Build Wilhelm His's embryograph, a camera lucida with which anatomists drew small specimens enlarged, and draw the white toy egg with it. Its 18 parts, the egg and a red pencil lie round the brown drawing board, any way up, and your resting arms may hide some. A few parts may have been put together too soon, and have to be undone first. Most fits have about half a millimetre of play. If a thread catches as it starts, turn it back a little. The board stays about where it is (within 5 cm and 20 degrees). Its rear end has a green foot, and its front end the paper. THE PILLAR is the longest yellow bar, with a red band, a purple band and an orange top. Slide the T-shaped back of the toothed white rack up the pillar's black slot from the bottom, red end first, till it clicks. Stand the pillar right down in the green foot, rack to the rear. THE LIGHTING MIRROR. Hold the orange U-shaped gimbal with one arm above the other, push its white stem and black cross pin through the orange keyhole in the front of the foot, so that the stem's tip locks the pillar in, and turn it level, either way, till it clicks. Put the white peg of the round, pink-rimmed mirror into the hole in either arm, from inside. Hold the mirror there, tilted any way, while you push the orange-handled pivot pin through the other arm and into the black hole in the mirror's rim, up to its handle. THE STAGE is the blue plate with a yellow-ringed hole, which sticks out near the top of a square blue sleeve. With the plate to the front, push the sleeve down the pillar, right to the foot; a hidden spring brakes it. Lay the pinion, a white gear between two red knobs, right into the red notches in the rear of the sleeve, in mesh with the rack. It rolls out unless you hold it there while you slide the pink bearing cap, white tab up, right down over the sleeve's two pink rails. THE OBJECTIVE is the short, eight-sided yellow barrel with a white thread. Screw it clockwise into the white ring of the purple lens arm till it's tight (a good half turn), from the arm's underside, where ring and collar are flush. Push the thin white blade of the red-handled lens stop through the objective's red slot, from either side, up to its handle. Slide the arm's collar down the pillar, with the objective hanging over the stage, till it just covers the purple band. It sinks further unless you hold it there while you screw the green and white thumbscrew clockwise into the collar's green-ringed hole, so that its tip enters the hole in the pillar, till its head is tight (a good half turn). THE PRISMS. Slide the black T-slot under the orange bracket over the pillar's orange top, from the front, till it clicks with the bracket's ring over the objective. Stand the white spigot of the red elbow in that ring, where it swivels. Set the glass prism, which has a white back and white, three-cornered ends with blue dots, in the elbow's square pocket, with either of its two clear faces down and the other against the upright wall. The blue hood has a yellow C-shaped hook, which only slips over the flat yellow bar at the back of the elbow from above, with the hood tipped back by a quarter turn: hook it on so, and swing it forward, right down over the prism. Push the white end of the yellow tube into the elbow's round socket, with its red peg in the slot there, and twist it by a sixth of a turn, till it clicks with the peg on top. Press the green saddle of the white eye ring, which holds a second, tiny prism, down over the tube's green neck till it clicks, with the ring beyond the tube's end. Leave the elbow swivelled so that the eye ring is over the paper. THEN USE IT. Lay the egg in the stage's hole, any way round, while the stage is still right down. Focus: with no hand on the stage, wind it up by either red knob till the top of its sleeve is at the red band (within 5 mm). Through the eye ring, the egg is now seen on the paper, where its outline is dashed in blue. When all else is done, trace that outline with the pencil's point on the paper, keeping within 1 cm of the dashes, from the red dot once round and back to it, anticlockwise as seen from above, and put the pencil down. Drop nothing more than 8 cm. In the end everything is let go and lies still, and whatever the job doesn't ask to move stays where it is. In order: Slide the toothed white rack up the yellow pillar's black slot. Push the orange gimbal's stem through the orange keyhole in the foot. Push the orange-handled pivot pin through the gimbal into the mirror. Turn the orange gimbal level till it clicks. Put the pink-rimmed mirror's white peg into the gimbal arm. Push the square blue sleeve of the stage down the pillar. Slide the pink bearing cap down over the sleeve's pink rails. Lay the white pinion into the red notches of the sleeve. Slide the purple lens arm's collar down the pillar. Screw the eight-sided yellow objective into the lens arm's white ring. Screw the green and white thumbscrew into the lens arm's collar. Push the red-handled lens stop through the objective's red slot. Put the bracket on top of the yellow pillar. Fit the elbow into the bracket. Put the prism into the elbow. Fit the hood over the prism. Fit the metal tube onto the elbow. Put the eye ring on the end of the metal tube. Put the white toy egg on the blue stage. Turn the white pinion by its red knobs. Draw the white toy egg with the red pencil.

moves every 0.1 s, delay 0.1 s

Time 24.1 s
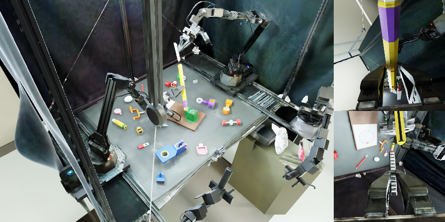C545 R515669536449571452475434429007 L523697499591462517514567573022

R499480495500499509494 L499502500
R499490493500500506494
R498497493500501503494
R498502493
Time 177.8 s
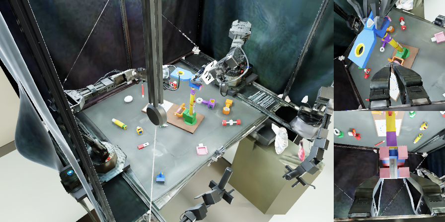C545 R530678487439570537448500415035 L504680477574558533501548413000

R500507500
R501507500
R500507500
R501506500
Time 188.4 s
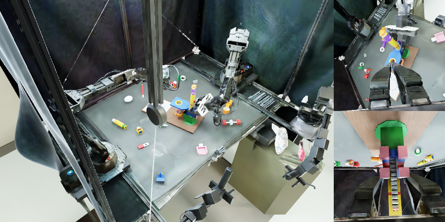C545 R530728487439569538447499415037 L504680477574558533501548413000

R503498500501500500522
R502495499500500501505
R510486495
R518477490501499501500
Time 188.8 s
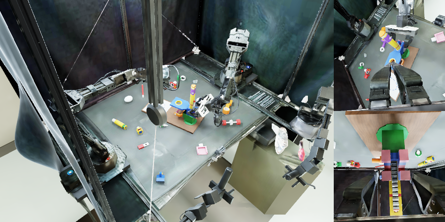C545 R531729487439569539447501415060 L504680477574558533501548413000

R521470486
R520465483498499501500
R513468483493504499500
R508473482489508497500
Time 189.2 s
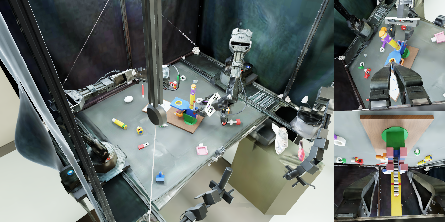C545 R539723484440569540447503415060 L504680477574558533501548413000

R503478481485511495500
R500481480483513494500
R498483480482515493500
R499485478482515492500
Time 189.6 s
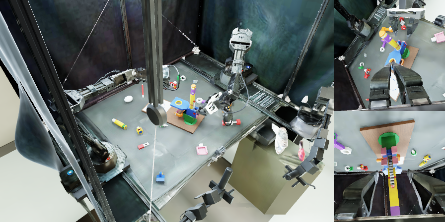C545 R542719478450579536437495423060 L504680477574558533501548413000

R500488476482514491500
R500489474482513491500
R500490473482513491500
R500490471481512491500
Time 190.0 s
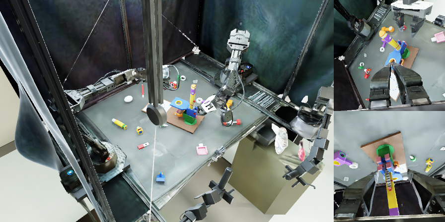C545 R543718470464589527424489436060 L504680477574558533501548413000

R499492470481512491500
R498493468480512491500
R497496467480513491500
R496499466480513491500
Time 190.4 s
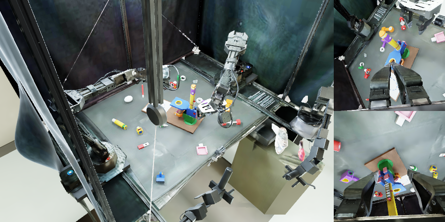C545 R544719460478597513414487451060 L504680477574558533501548413000

R496504466481513491500
R495507466481514491500
R494510467481515491500
R492511469482515492500
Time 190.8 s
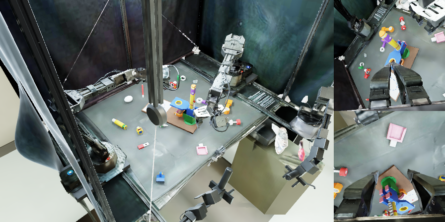C545 R545724450491599496406490468060 L504680477574558533501548413000

R493511470484515492500
R494510473486514492500
R495505479489510494500
R494502484491507497500
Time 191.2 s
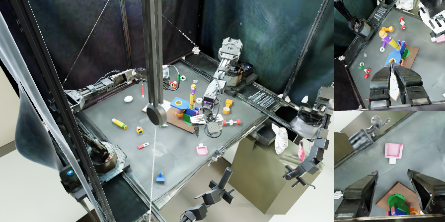C545 R544733442499598483401497486060 L504680477574558533501548413000

R494501487493505498500
R495502490495504499500
R495501493496503499500
R495499494497502500500
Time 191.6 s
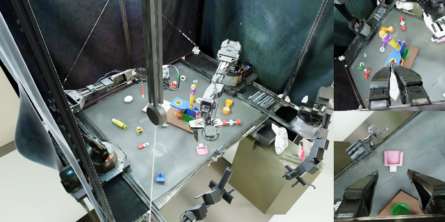C545 R544737438501597478400499491060 L504680477574558533501548413000

R495498494497502500500
R495498494497503499500
R495497493496503499500
R495495494496502500500
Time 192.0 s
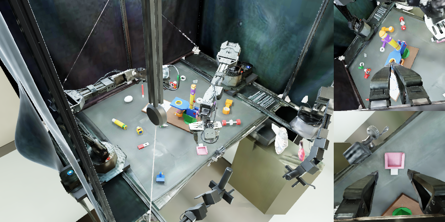C545 R545740437503597478400501493060 L504680477574558533501548413000

R493491494496502501500
R495491496497501501500
R495490497
R494490497497501501500
